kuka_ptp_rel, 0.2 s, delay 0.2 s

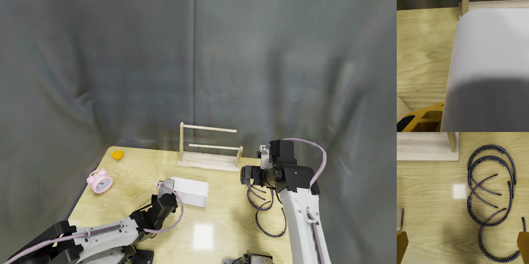R joints -3 66 74 -70 -1 -2, 259 -239 239, 47 0 -88, -1 -100 0, 93. L joints -45 63 10 14 -34 -24, 253 112 60, 86 -6 -51, -7 -100 -1, 7. Camera -71 -19 808, 68 3 -73, 8 -100 3

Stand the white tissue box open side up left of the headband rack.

R: GRIP(94.0)
L: PTP_REL {A1 -0.07, A2 -3.51, A3 2.02, A4 -5.43, A5 -0.04, A6 -0.04}
L: GRIP(0.0)
